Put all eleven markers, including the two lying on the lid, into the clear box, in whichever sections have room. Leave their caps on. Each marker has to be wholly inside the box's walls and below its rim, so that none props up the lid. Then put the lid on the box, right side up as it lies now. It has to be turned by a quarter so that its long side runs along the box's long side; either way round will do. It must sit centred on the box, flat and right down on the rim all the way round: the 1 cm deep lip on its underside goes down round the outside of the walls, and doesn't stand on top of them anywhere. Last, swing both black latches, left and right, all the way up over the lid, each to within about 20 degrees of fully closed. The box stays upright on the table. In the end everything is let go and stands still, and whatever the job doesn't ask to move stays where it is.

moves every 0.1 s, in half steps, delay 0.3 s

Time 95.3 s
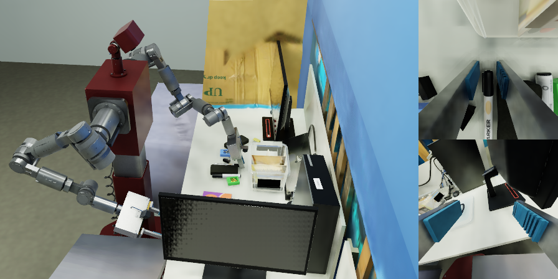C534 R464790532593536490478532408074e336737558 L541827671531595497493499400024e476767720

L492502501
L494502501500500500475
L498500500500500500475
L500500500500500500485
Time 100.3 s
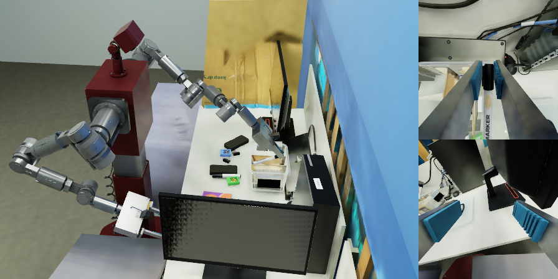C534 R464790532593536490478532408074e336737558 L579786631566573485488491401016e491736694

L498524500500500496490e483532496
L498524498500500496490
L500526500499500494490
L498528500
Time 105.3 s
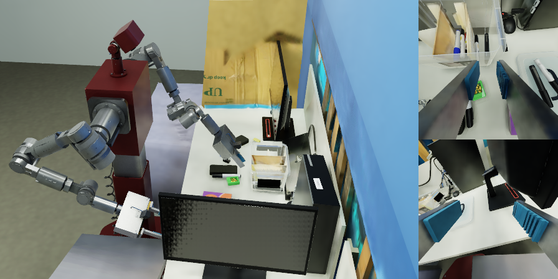C534 R464790532593536490478532408074e336737558 L538795632560579488484497401025e476762699

L504598572497484528500e490526539
L500642611494472541500e484540560
L494616595496476533500e485530550
L495550543498490514500e492512521
L499510508
hold
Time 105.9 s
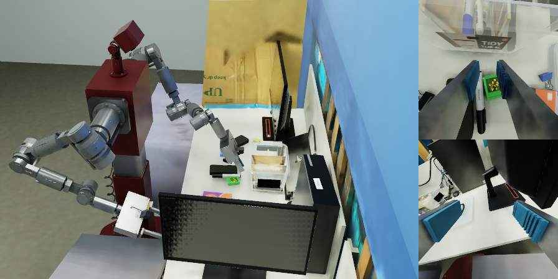C534 R464790532593536490478532408074e336737558 L538818650542590494501493400025e474766705

hold
hold
hold
L504512500500498500507
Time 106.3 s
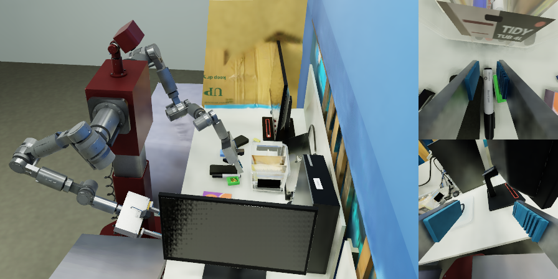C534 R464790532593536490478532408074e336737558 L538819651541591493501492400025e474767707

L508522499500498500507
L510520499500498502500
L510518501
L510518499
L508518497
L508516497
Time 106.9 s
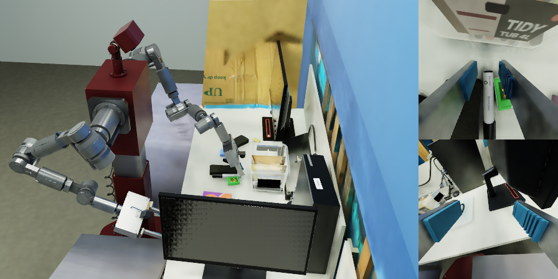C534 R464790532593536490478532408074e336737558 L540823651541591494502492400031e474767707

L506512499
L498506500
L490502499
L488502499
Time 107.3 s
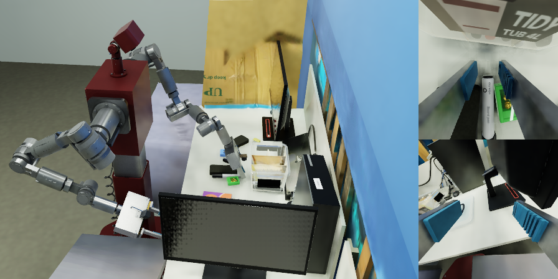C534 R464790532593536490478532408074e336737558 L541826651540591494503492400031e474767707

L488504499
L492502499
L496502500500500500468
L500500502500500498468
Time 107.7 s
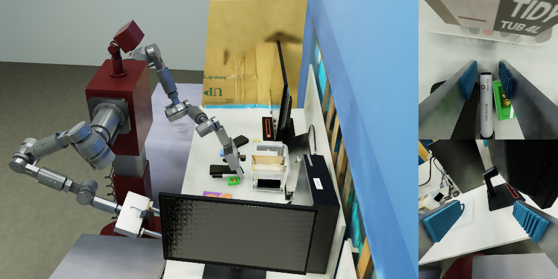C534 R464790532593536490478532408074e336737558 L539827650540591493502492400031e473768707

L500500500500500500484
L500502500500500500484
L500500500500500500484
L494488501
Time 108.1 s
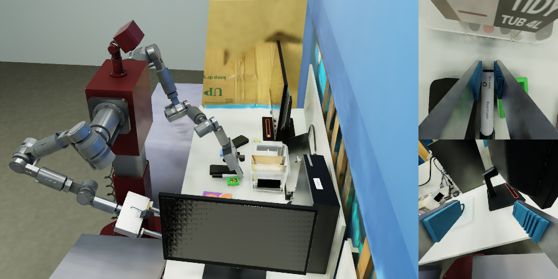C534 R464790532593536490478532408074e336737558 L539827650541591493502492400017e472768707

L490478501
L490476501
L494486503
hold
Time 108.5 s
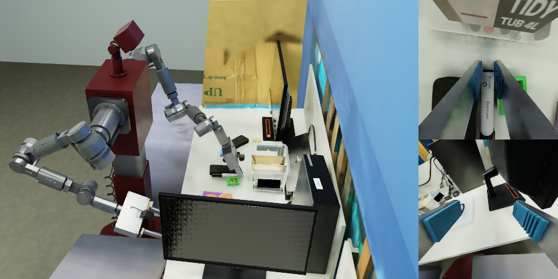C534 R464790532593536490478532408074e336737558 L538824650541591493502492400017e472768707

hold
hold
hold
L501484488e510492495
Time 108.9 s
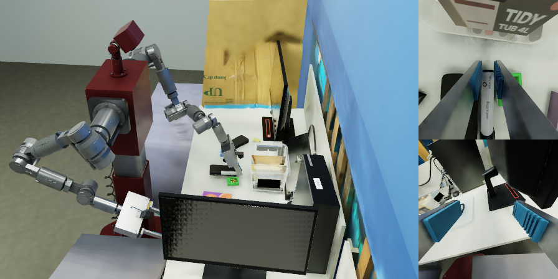C534 R464790532593536490478532408074e336737558 L537823650541591493503492400017e474767706

L502444460496500500490e532466480
L499400436494500501490e553438468
L491378433e560420461
L486388447e553420466
L489426469e532444478
L495470489e511478491
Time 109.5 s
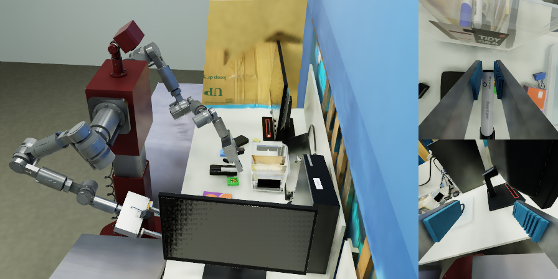C534 R464790532593536490478532408074e336737558 L536805640540591492503490401017e480759702

L500494496
hold
hold
hold
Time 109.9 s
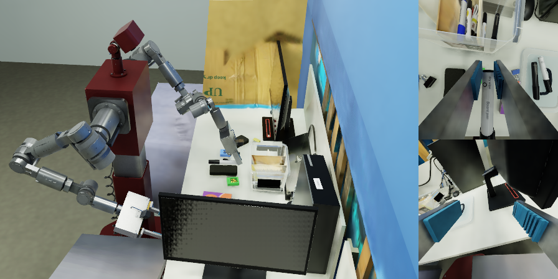C534 R464790532593536490478532408074e336737558 L535796636540591492503490401017e486750699

L510498497500502498490e502496500
L541494488499502492490e506486495
L578486477496502484490e511474489
L607476470496506478490e514464484
L624468472497508474490e516456482
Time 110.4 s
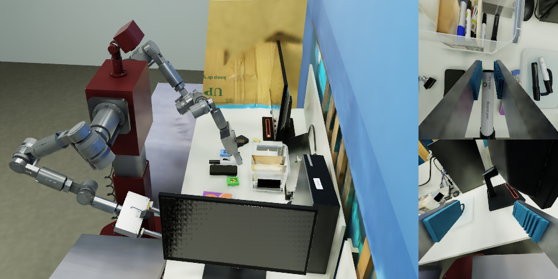C534 R464790532593536490478532408074e336737558 L538796635542590491502489401017e487748698

L628462478499508472490e516452480
L621458487501508474490e514452480
L606460495502508478490e510456485
L580464497500508482490e507468489
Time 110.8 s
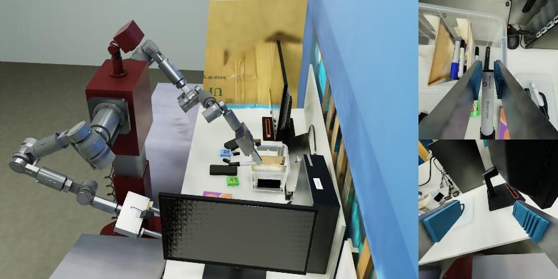C534 R464790532593536490478532408074e336737558 L563790630557581487494488401017e489741695

L546476499501506488490e504482496
L518492500e502492498
L504498500
hold
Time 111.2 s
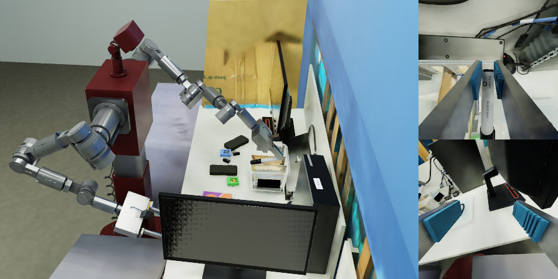C534 R464790532593536490478532408074e336737558 L581783629567573484488490401017e491734692

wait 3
L500512502500498498490
L502524504500496496490
L500522502
L500522500500500496490
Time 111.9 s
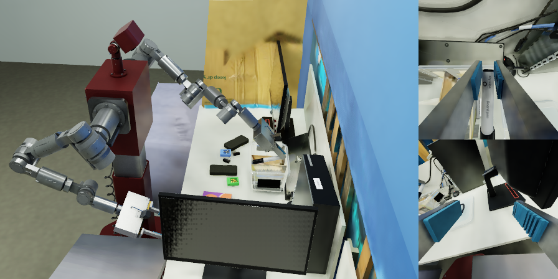C534 R464790532593536490478532408074e336737558 L581784629567572484488490401017e491734692

L500526500
L498530502500500496490e484532498
L498528500e481534496
L498530500500500496490
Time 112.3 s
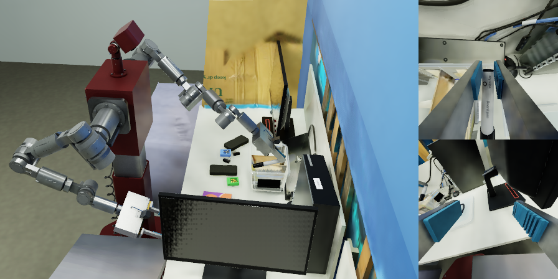C534 R464790532593536490478532408074e336737558 L581789629569571485488490401017e489738692

L498528498499500494490
L498528502
L498526502500500496490
L500526500499500494490
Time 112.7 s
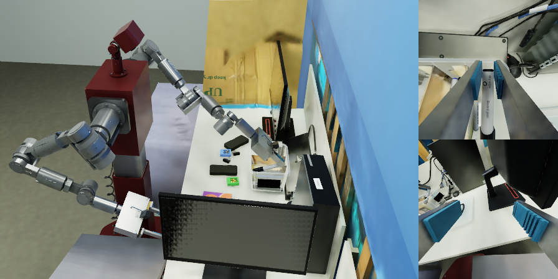C534 R464790532593536490478532408074e336737558 L581795629572568484488490401017e487743692

L498530500
L498528500500500496490
L498528500499500494490e481522494
L498530500e481522492
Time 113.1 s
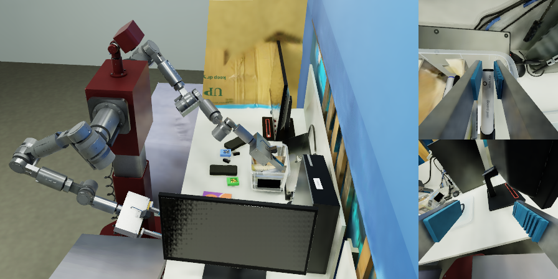C534 R464790532593536490478532408074e336737558 L581801630574566485488490401017e485746692

L498526498500500496490
L500512498500500496514
L498504500500500500512
L500500500500500500506
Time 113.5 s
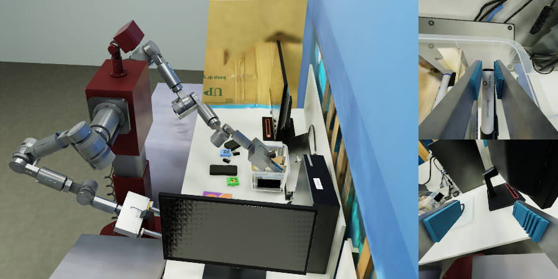C534 R464790532593536490478532408074e336737558 L581807630576563485488491401020e482750692

hold
hold
hold
L500488500
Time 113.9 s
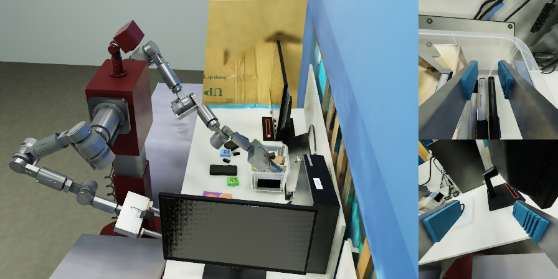C534 R464790532593536490478532408074e336737558 L581807630576563484487491401029e482750692

L500476500
L500472500
L500474502
L500480502
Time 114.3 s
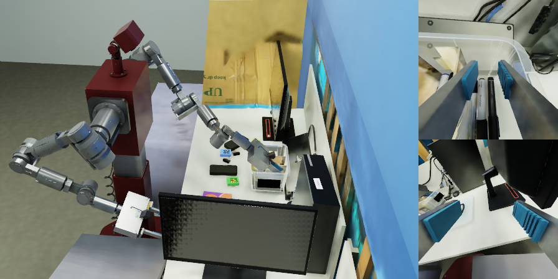C534 R464790532593536490478532408074e336737558 L580804629577562484487490401029e482750692

L500480502
L500474500
L500472500
L500472500
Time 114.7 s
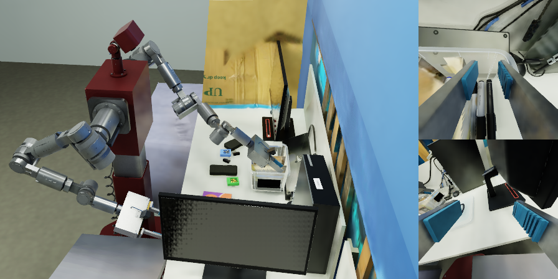C534 R464790532593536490478532408074e336737558 L580799629577562484487491401029e483750693

L500480500
L502492500
hold
hold
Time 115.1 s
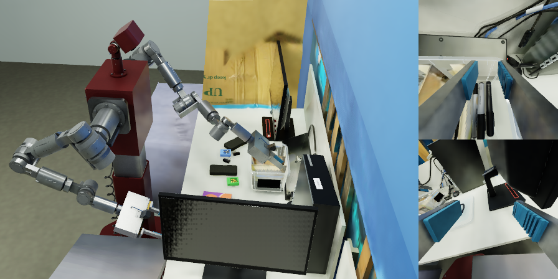C534 R464790532593536490478532408074e336737558 L580794629577562484487491401029e484749693

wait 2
L498500504500498502500e500500502
L492498517497490506500e500502504
L483500530491482511500e501508510
L474502543488474515500e500510514
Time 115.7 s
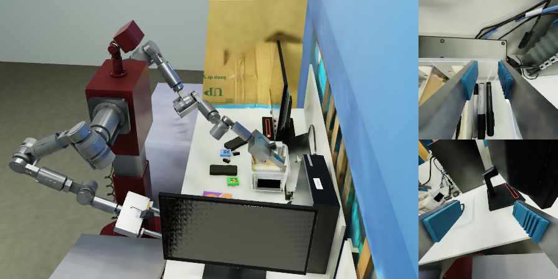C534 R464790532593536490478532408074e336737558 L580794630576563485488491401029e484749694

L464504554486468520500e500512516
L452504560486466522500e500512518
L443504567487464526500e500514522
L433504568487464528500e500514522
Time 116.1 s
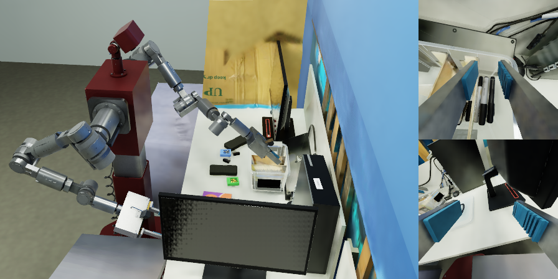C534 R464790532593536490478532408074e336737558 L575793638571570492507482402029e484750696

L425502567489466527500e498514522
L423502565493468525500e498514522
L424500563494472523500e498512520
L430496556496476521500e498510518
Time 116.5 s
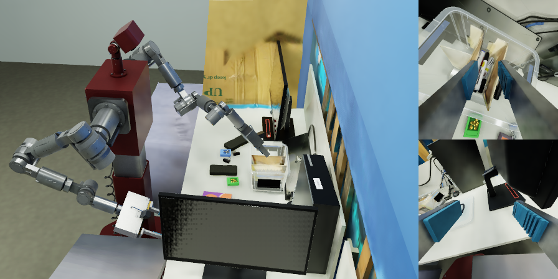C534 R464790532593536490478532408074e336737558 L561794652557582502537477410029e484753700

L441496547498480518500e500508514
L456496535499486512500e499506510
L474498521499492506500e499504508
L491500509e500502504
